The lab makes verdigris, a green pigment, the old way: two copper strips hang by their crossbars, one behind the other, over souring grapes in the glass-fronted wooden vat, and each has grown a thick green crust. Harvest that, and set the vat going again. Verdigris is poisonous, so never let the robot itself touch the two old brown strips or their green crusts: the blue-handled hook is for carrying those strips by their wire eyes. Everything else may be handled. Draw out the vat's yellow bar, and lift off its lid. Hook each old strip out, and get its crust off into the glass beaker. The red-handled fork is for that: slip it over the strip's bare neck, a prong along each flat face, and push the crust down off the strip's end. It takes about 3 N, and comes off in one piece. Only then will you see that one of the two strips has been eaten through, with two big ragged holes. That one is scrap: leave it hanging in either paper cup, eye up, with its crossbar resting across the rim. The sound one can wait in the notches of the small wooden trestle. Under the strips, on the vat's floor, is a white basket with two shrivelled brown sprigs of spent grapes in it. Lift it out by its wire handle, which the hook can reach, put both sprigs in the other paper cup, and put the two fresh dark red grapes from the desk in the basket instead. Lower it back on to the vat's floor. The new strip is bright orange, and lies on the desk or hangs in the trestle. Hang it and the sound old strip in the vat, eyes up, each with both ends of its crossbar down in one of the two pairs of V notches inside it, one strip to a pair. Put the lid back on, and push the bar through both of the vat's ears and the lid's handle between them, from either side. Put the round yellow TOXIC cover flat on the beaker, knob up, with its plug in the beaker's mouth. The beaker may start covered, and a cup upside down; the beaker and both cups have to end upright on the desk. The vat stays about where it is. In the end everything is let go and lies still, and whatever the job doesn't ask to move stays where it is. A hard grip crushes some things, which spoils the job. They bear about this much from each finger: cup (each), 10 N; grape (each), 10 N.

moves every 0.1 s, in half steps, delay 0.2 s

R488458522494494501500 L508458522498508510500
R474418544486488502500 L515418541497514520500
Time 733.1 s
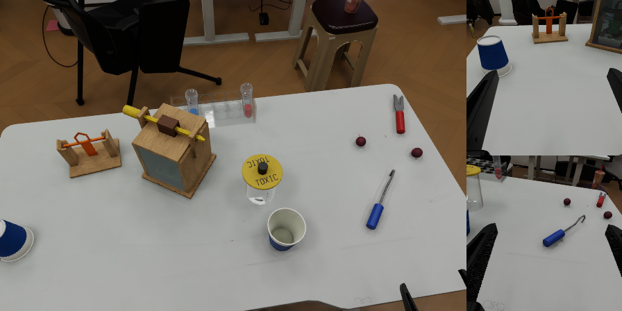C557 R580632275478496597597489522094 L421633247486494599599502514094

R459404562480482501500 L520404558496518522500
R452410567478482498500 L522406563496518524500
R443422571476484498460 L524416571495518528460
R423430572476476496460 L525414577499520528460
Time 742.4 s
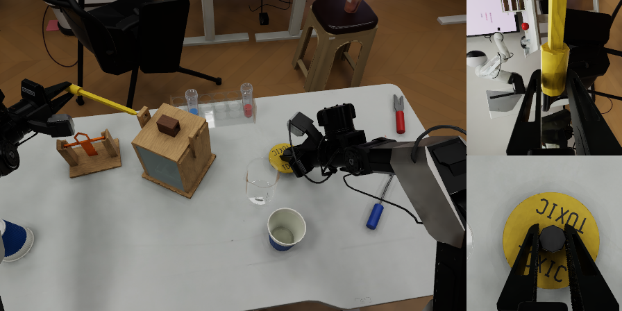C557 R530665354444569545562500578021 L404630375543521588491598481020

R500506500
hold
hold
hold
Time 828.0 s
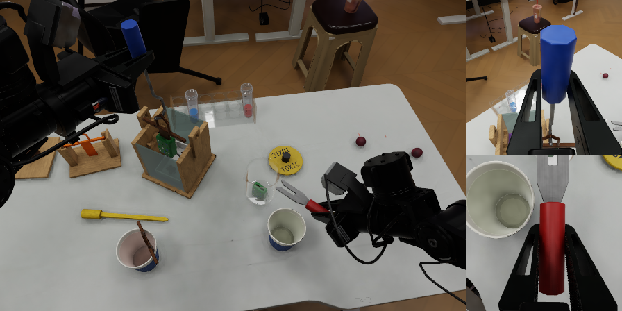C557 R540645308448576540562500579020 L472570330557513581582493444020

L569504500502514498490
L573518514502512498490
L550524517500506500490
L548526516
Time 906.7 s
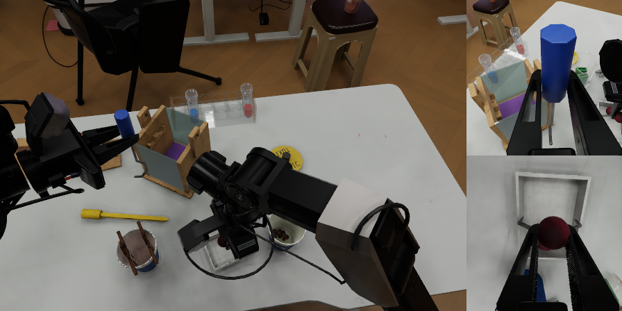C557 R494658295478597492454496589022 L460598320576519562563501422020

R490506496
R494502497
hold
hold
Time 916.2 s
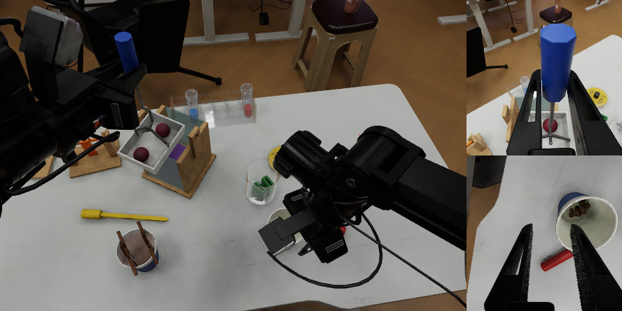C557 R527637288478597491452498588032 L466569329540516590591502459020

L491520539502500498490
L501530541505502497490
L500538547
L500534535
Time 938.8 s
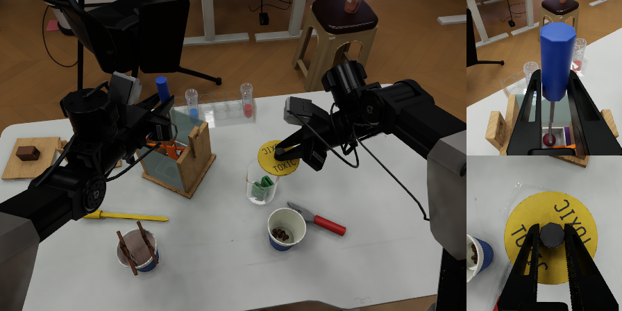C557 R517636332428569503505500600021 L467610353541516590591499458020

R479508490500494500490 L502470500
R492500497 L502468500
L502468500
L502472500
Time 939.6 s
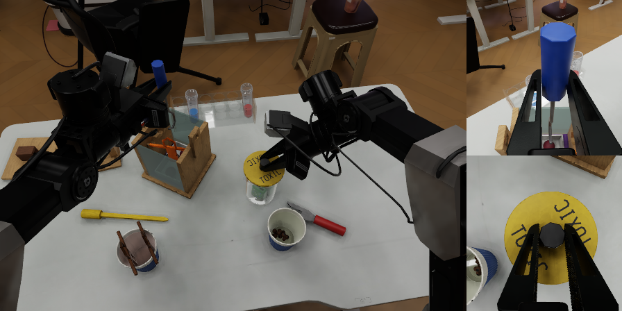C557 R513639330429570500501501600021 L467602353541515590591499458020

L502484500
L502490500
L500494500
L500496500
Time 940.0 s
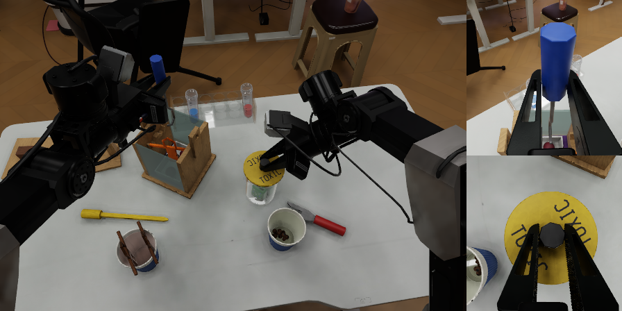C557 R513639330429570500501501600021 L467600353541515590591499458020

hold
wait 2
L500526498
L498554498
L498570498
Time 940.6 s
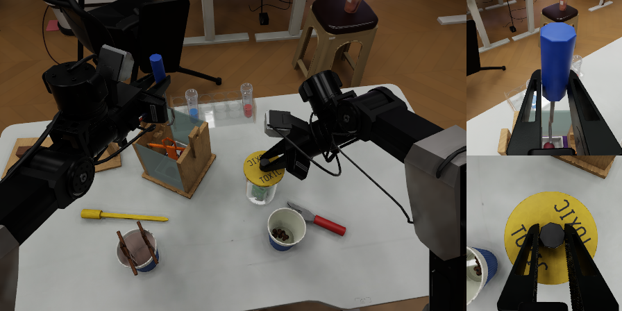C557 R513639330429570500501501600021 L467601353541513590591500458020

L498562498
L498536500
L500516500
L500504500
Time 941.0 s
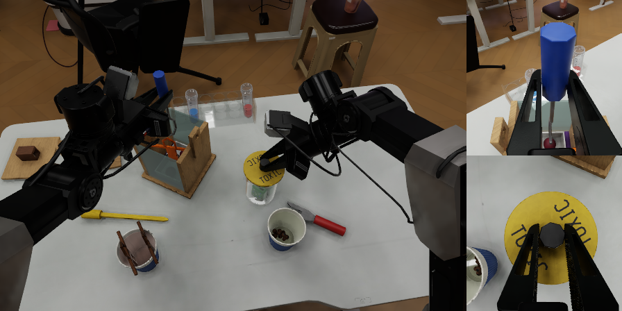C557 R513639330429570500501501600021 L467610352541515590591499458020

hold
L490498478
L484498463
L484498465
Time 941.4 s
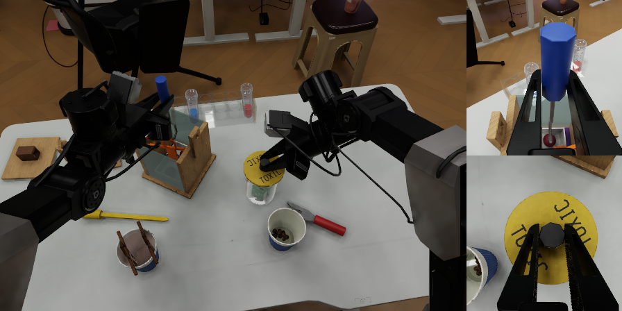C557 R513639330429570500501501600021 L466611350541515590591499458020

L491500482
L497504495
L498492500
L498480500
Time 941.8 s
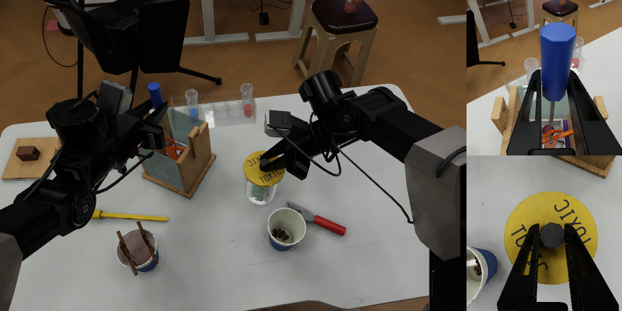C557 R513639330429570500501501600021 L465610347541515590591499459020

L498472500
L498466500
L498468498
L499470496
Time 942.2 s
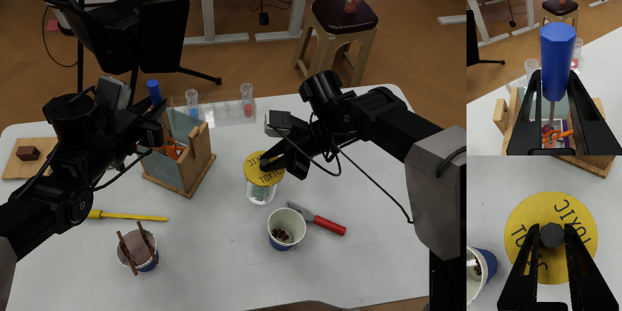C557 R513639330429570500501501600021 L465606347541515590591499459020

L498480498
L498490500
hold
hold
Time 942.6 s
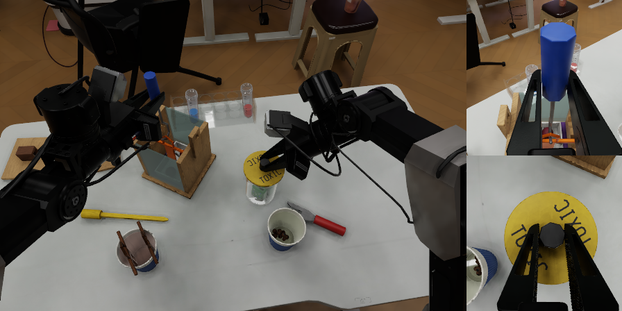C557 R513639330429570500501501600021 L465603346541515590591499459020

hold
R500506500
R500512500
R500512500
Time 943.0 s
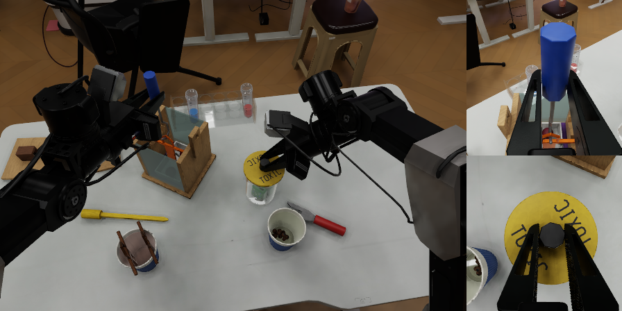C557 R513639330429570500501501600021 L464603346541515590591499458020

R500512500502500500490
R500510500
R500508500
R500506500
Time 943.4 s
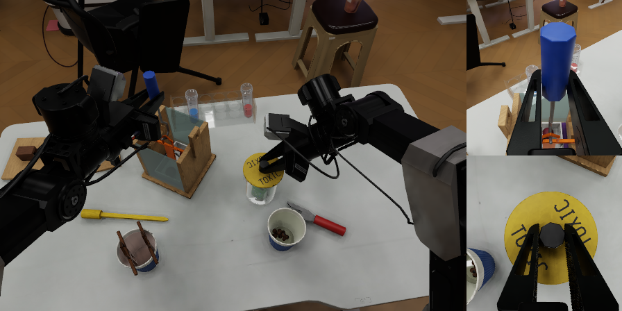C557 R513642330429570500501501600021 L464603346541515590591499458020

hold
hold
hold
hold
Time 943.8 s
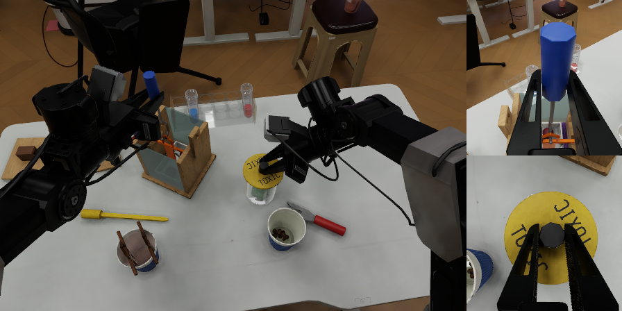C557 R513642330428570501501500600021 L464603346541515590591499458020

R500502500500500500522 L500504500
R500500500500500500522 L498510502502500500490
R500500500500500500517 L498520502
L500528502
L500532502
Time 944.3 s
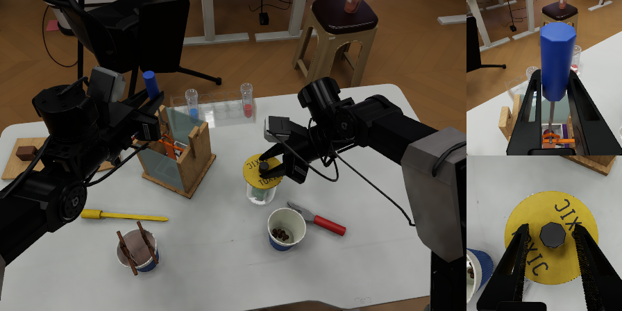C557 R513642330428570501501500600041 L464604347541514590591500458020

L502532500
L502532500
L502532500
R512482500 L502524500
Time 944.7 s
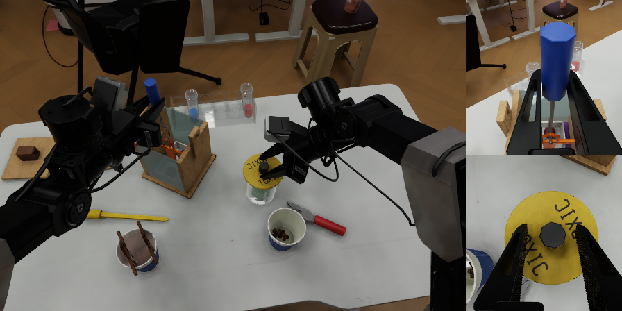C557 R513642330428570501501500600041 L464609347541514590591500458020

R522464500 L502514500
R526452502 L502506500
R528448505 L502504500
R518466503 L506504513
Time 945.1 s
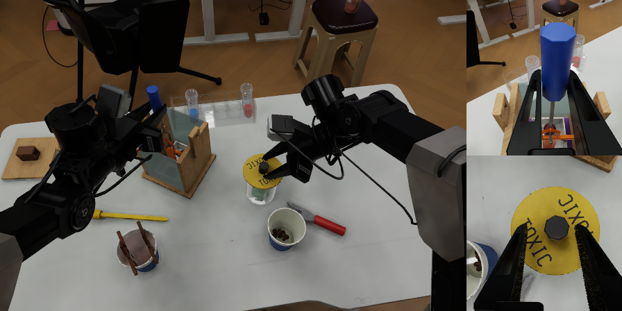C557 R516638330429571500500501600041 L464611347541514590591500458020

R508486503 L512502526
L517498533
L518504536
L512504522
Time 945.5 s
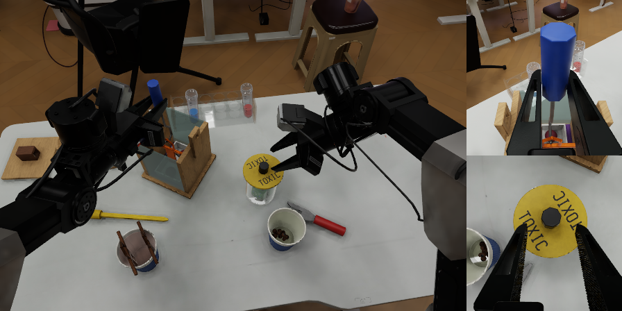C557 R518634330429570501501499600041 L466610351541513590591500458020

L505502509
L502486500
L502464500
L502464500
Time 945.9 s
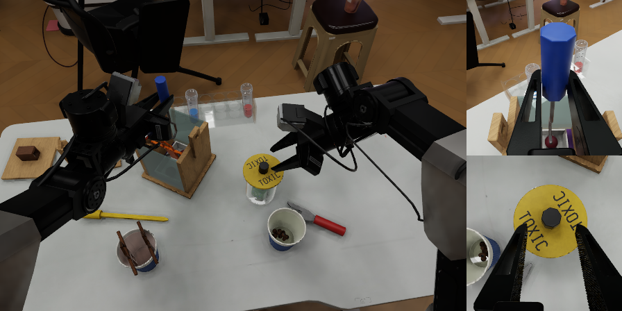C557 R518634330429570501501500600041 L466611353541516590591500458020

L502468498
L502476498
L502478500
L502478500
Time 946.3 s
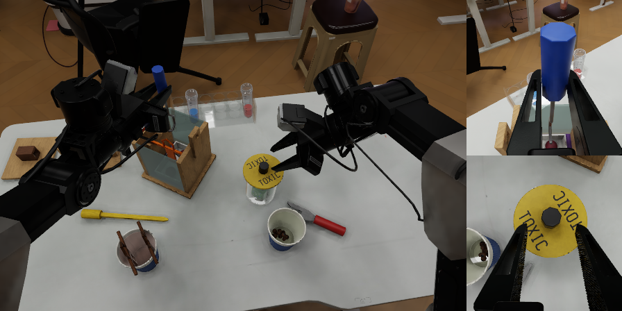C557 R519634330429570501501500600041 L467605353541515590591500458020

L502480500
L500482498
L500482498
L502484500
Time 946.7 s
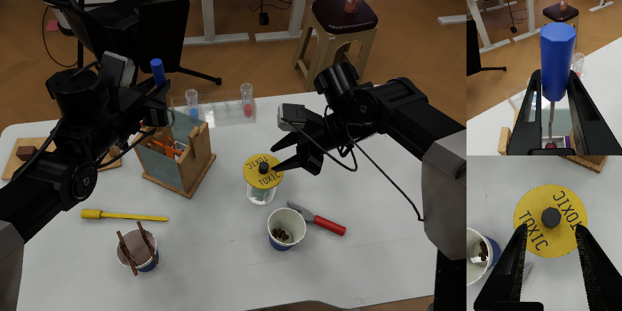C557 R519634330429570501501500600041 L467601353541514590591500458020

L502488500
L502496500
hold
hold
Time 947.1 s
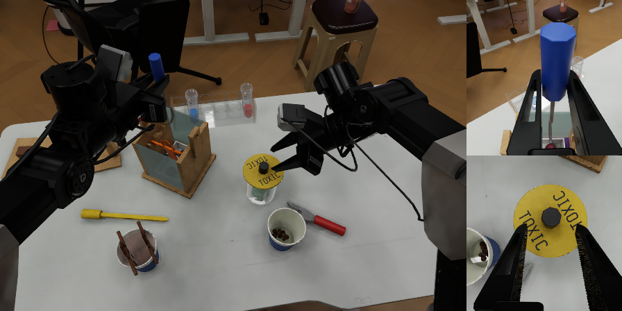C557 R519634330429570501501500600041 L467599353541514590591500458020

hold
hold
hold
hold
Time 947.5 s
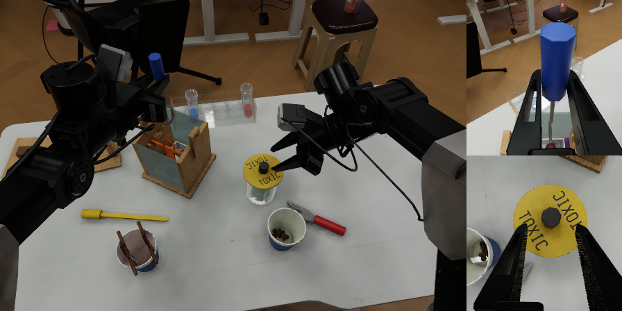C557 R519634330429570501501500600041 L467599353541514590591500458020

hold
hold
hold
hold
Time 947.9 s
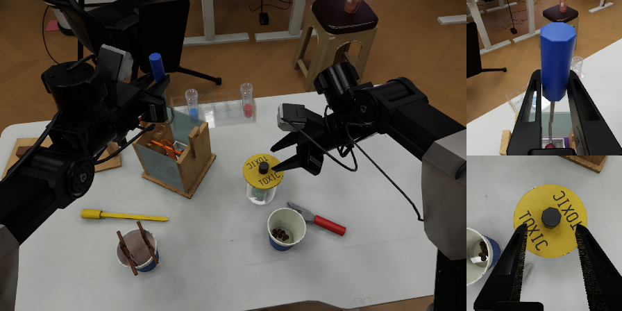C557 R519634330429570501501500600041 L467599353541514590591500458020

hold
hold
hold
hold
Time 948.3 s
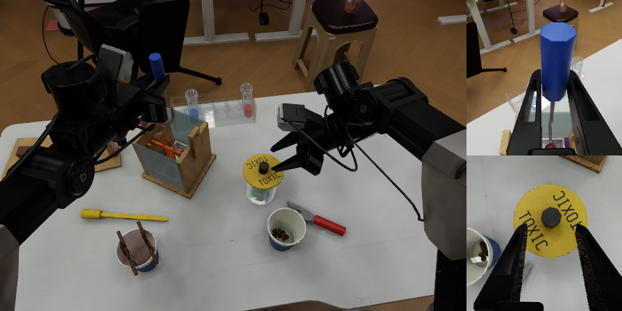C557 R519634330429570501501500600041 L467599353541514590591500458020

hold
hold
hold
hold
hold
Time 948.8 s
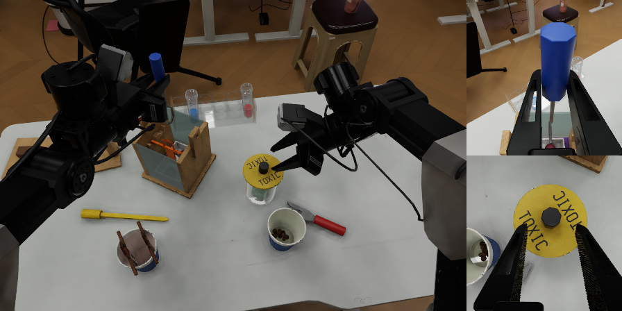C557 R519634330429570501501500600041 L467599353542514590591500458020

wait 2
L501492470498506500490
L502484441498514500490
L500474431498516498490
L498476431500514500490
L494484428498514500490
L495490432498514500490
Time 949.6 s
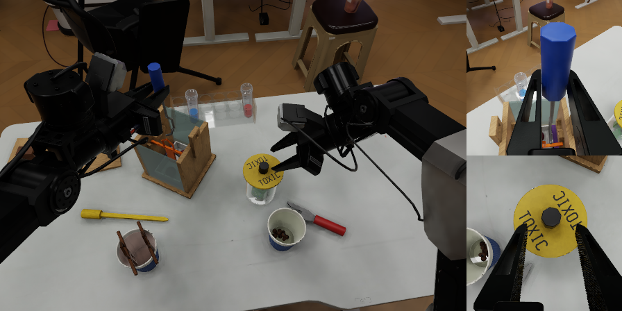C557 R519634330429570501501500600041 L468596342550515585586498449020

L493492432498516500490
L492496426498518500490
L491496432498514500490
L492500430500514500490
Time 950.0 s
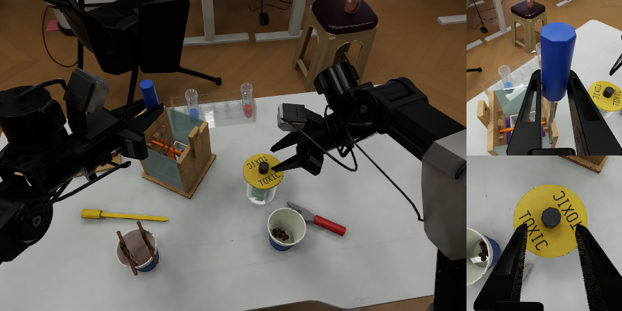C557 R519634330429570501501500600041 L468594328560516578579497439020

L492506426500518500490
L491508432500518500490
L491510434502518500490
L491516436502518500490
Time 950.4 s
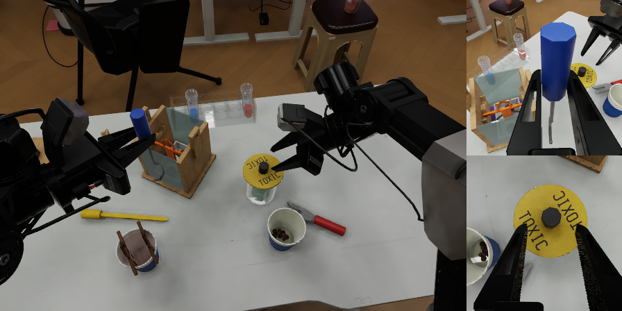C557 R519634330429570501501500600041 L467595312571517569570497429020

L489518443500514500490
L492512462500510498490
L495514471502510498490
L494516475504510501490
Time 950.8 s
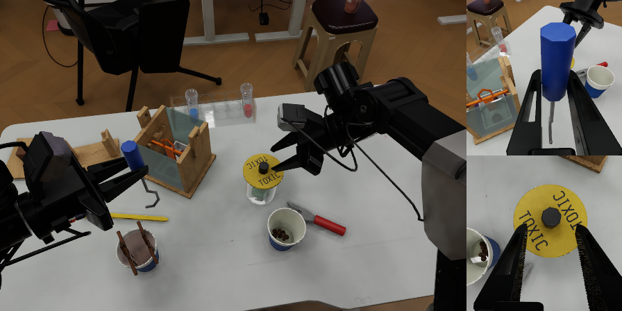C557 R519634330429570501501500600041 L466598302578516561562496422020

L494518477502508500490
L495512481502508500490
L496512485502506500490
L496510487502506500490
